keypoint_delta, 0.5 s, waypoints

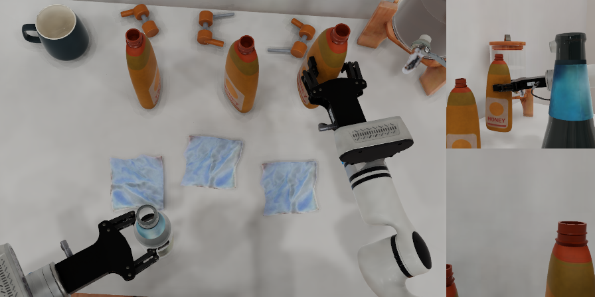R 192 666 339, -20 17 97, 98 0 20, 41. L -85 669 65, 85 17 50, 51 -1 -86, 40. Camera 853, 3 96 28, 100 -3 0

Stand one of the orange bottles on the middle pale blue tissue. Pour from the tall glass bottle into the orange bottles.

R432495412502505492419504482 L492472551467558523507558454
